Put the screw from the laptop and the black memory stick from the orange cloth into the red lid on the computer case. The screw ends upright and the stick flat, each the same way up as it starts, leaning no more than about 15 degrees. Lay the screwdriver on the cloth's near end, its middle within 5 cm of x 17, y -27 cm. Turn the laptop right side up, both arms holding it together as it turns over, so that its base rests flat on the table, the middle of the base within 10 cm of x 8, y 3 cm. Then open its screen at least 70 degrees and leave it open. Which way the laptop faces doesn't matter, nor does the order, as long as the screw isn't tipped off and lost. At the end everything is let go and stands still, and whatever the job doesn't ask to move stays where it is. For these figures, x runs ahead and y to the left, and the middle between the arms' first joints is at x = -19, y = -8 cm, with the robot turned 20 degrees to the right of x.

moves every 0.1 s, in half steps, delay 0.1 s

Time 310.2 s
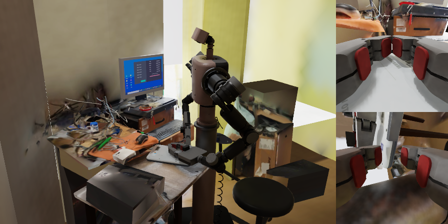C520 R535721692500547411500589547045e574663828 L506713683435506576576499565010e610661608

hold
hold
hold
hold
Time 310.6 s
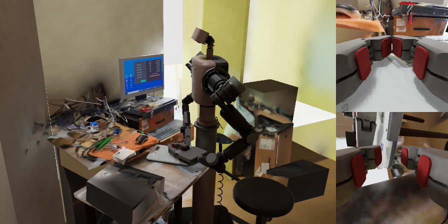C520 R535721692500547411500589547045e574663828 L506713683435506576576499565010e610661608

hold
hold
hold
hold
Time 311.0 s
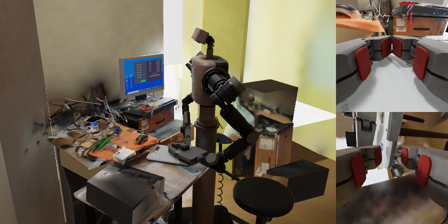C520 R535721692500547411500589547047e574663828 L506713683435506576576499565010e610661608

hold
hold
hold
hold
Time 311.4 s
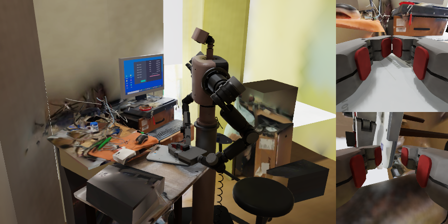C520 R535721692500547411500589547046e574663828 L506713683435506576576499565010e610661608

hold
hold
hold
hold
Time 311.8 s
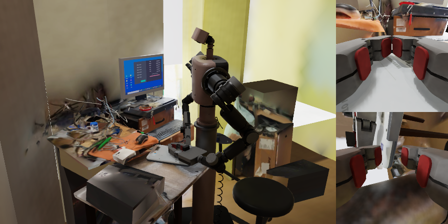C520 R535721692500547411500589547046e574663828 L506713683435506576576499565010e610661608

hold
hold
hold
hold
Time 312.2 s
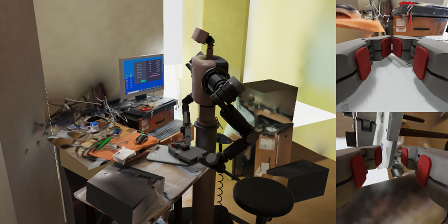C520 R535721692500547411500589547046e574663828 L506713683435506576576499565010e610661608

hold
hold
hold
hold
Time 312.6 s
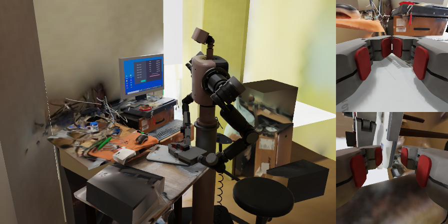C520 R535721692500547411500589547046e574663828 L506713683435506576576499565010e610661608

hold
hold
hold
hold
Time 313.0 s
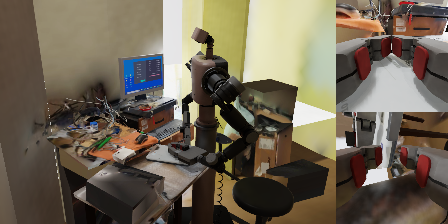C520 R535721692500547411500589547044e574663828 L506713683435506576576499565010e610661608

hold
hold
hold
hold
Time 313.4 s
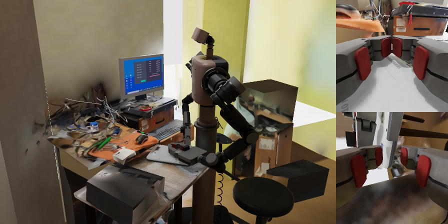C520 R535721692500547411500589547045e574663828 L506713683435506576576499565010e610661608

hold
hold
hold
hold
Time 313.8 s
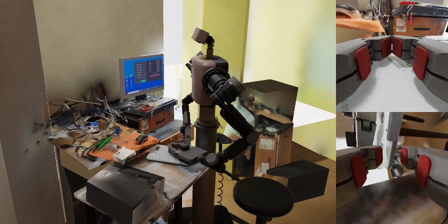C520 R535721692500547411500589547043e574663828 L506713683435506576576499565010e610661608

hold
hold
hold
hold
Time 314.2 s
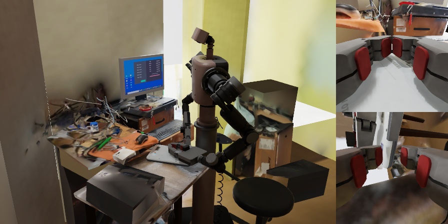C520 R535721692500547411500589547044e574663828 L506713683435506576576499565010e610661608

hold
hold
hold
hold
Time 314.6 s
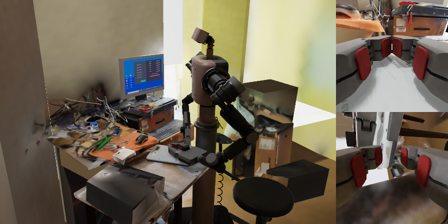C520 R535721692500547411500589547044e574663828 L506713683435506576576499565010e610661608

hold
hold
hold
hold
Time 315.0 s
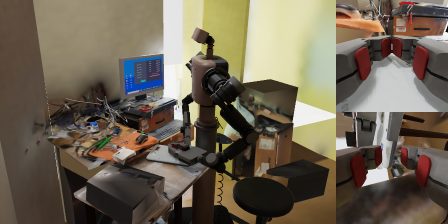C520 R535721692500547411500589547044e574663828 L506713683435506576576499565010e610661608

hold
hold
hold
hold
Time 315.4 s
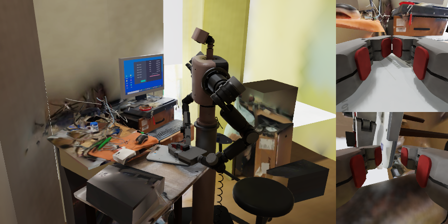C520 R535721692500547411500589547046e574663828 L506713683435506576576499565010e610661608

hold
hold
hold
hold
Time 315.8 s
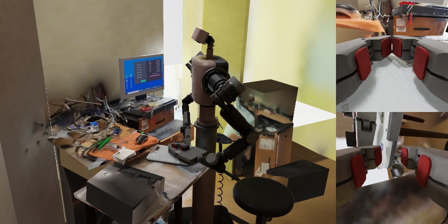C520 R535721692500547411500589547045e574663828 L506713683435506576576499565010e610661608

hold
hold
hold
hold
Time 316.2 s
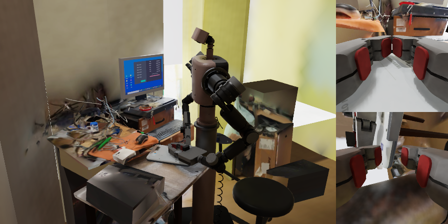C520 R535721692500547411500589547046e574663828 L506713683435506576576499565010e610661608

hold
hold
hold
hold
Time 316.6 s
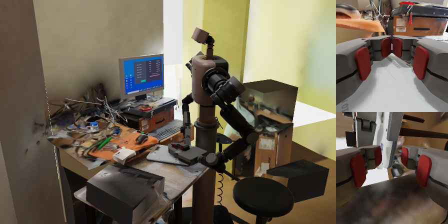C520 R535721692500547411500589547046e574663828 L506713683435506576576499565010e610661608

hold
hold
hold
hold
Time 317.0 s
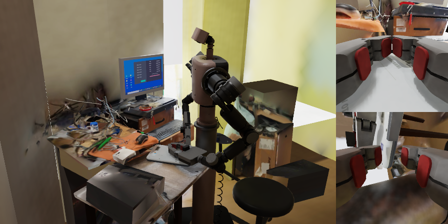C520 R535721692500547411500589547046e574663828 L506713683435506576576499565010e610661608

hold
hold
hold
hold
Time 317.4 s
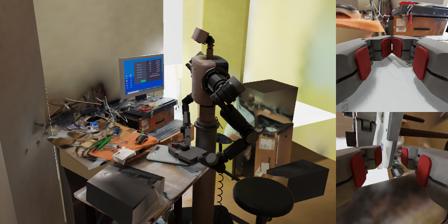C520 R535721692500547411500589547046e574663828 L506713683435506576576499565010e610661608

hold
hold
hold
hold
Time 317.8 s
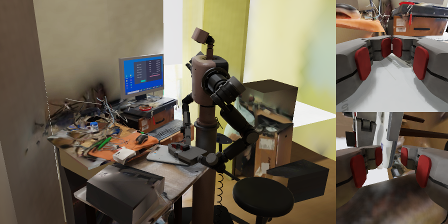C520 R535721692500547411500589547044e574663828 L506713683435506576576499565010e610661608

hold
hold
hold
hold
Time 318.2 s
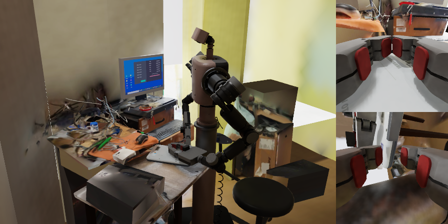C520 R535721692500547411500589547045e574663828 L506713683435506576576499565010e610661608

hold
hold
hold
hold
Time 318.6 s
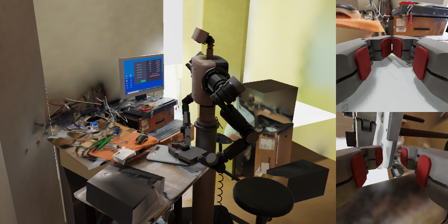C520 R535721692500547411500589547045e574663828 L506713683435506576576499565010e610661608

hold
hold
hold
hold
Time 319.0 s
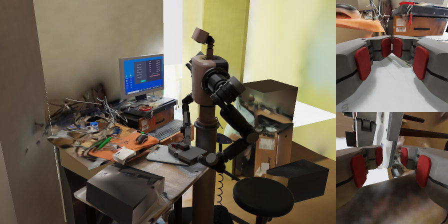C520 R535721692500547411500589547044e574663828 L506713683435506576576499565010e610661608

hold
hold
hold
hold
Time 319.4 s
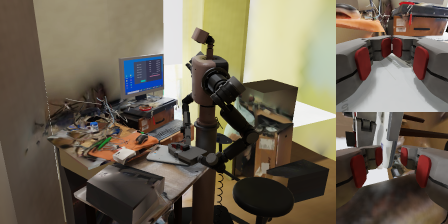C520 R535721692500547411500589547044e574663828 L506713683435506576576499565010e610661608

hold
hold
hold
hold
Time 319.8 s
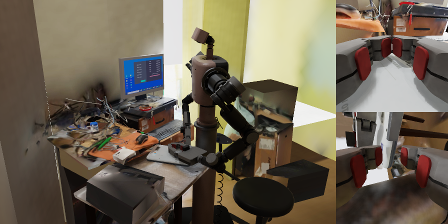C520 R535721692500547411500589547044e574663828 L506713683435506576576499565010e610661608

hold
hold
hold
hold
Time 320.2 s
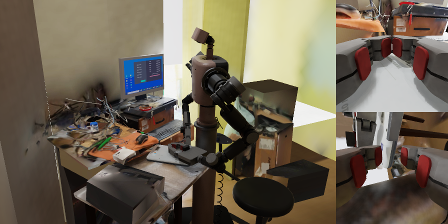C520 R535721692500547411500589547044e574663828 L506713683435506576576499565010e610661608

hold
hold
hold
hold
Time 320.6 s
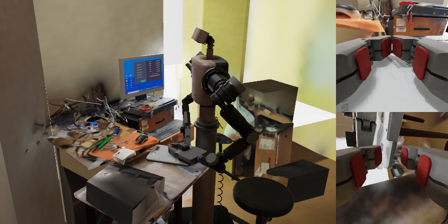C520 R535721692500547411500589547046e574663828 L506713683435506576576499565010e610661608

hold
hold
hold
hold
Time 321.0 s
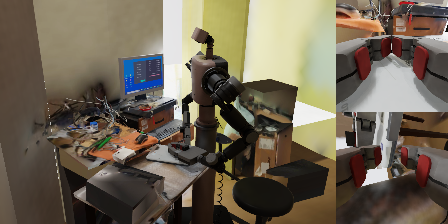C520 R535721692500547411500589547046e574663828 L506713683435506576576499565010e610661608

hold
hold
hold
hold
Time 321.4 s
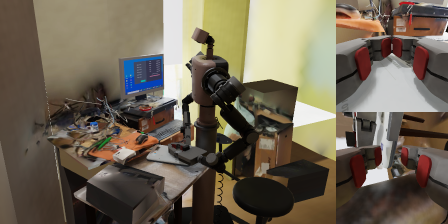C520 R535721692500547411500589547046e574663828 L506713683435506576576499565010e610661608

hold
hold
hold
hold
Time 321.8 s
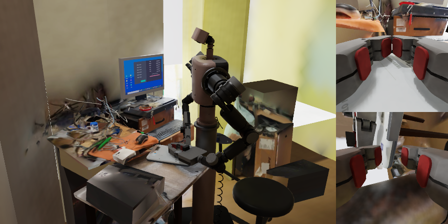C520 R535721692500547411500589547046e574663828 L506713683435506576576499565010e610661608

hold
hold
hold
hold
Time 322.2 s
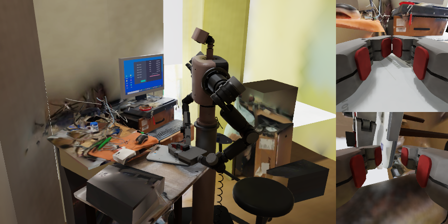C520 R535721692500547411500589547046e574663828 L506713683435506576576499565010e610661608

hold
hold
hold
hold
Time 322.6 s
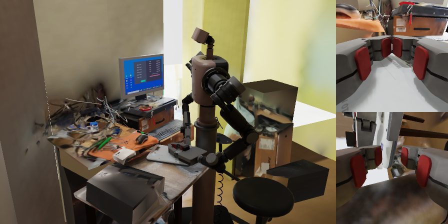C520 R535721692500547411500589547046e574663828 L506713683435506576576499565010e610661608

hold
hold
hold
hold
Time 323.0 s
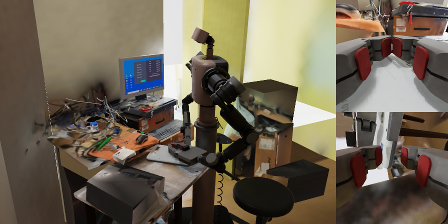C520 R535721692500547411500589547046e574663828 L506713683435506576576499565010e610661608

hold
hold
hold
hold
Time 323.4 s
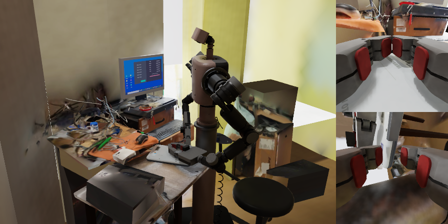C520 R535721692500547411500589547043e574663828 L506713683435506576576499565010e610661608

hold
hold
hold
hold
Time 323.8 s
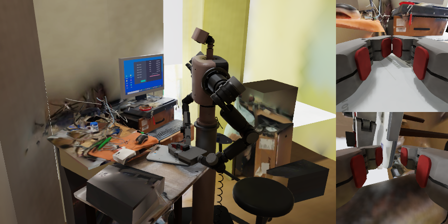C520 R535721692500547411500589547045e574663828 L506713683435506576576499565010e610661608

hold
hold
hold
hold
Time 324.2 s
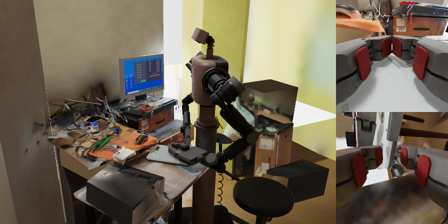C520 R535721692500547411500589547043e574663828 L506713683435506576576499565010e610661608

hold
hold
hold
hold
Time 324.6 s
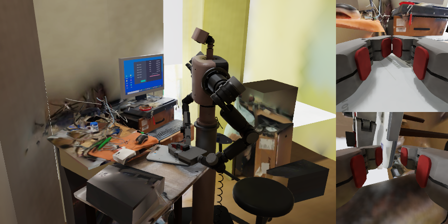C520 R535721692500547411500589547044e574663828 L506713683435506576576499565010e610661608

hold
hold
hold
hold
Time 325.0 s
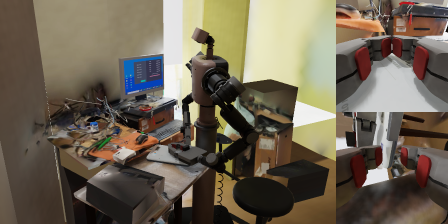C520 R535721692500547411500589547044e574663828 L506713683435506576576499565010e610661608

hold
hold
hold
hold
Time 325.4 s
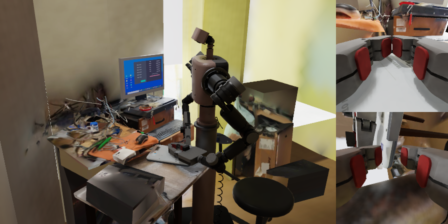C520 R535721692500547411500589547044e574663828 L506713683435506576576499565010e610661608

hold
hold
hold
hold
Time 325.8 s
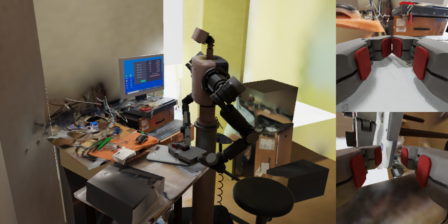C520 R535721692500547411500589547045e574663828 L506713683435506576576499565010e610661608

hold
hold
hold
hold
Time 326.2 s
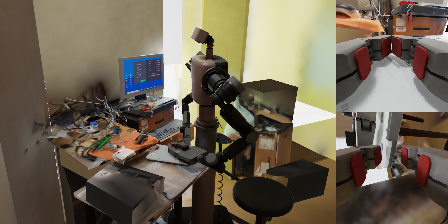C520 R535721692500547411500589547045e574663828 L506713683435506576576499565010e610661608

hold
hold
Le503500472
Le504502442
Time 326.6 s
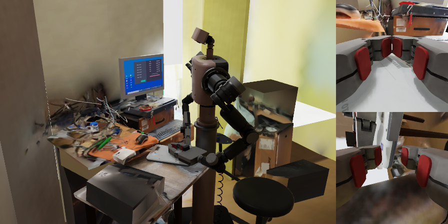C520 R535721692500547411500589547046e574663828 L506713683435506576576499565010e610661607

L506500503e499502432
L504502502
L506504503
L502508498
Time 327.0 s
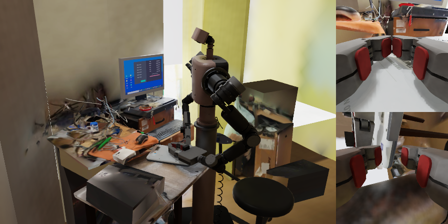C520 R535721692500547411500589547046e574663828 L506712683435505576576500565010e611661599

L502506500
hold
hold
hold
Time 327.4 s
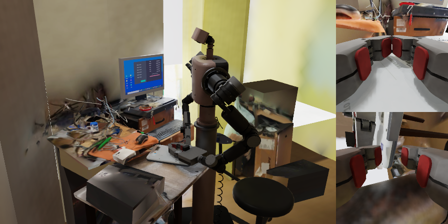C520 R535721692500547411500589547047e574663828 L506712683435506576576499565010e611661598

hold
hold
hold
hold
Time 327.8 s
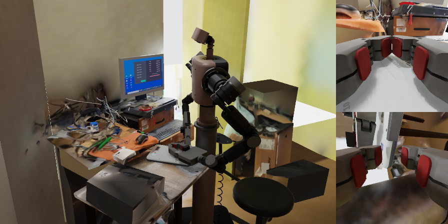C520 R535721692500547411500589547046e574663828 L506713683435506576576499565010e610661597

hold
hold
hold
hold
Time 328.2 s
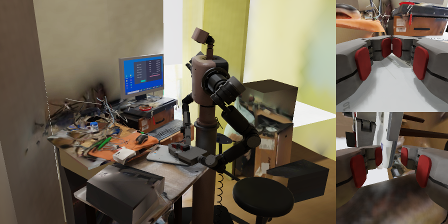C520 R535721692500547411500589547046e574663828 L506713683435506576576499565010e610661597

hold
hold
hold
hold
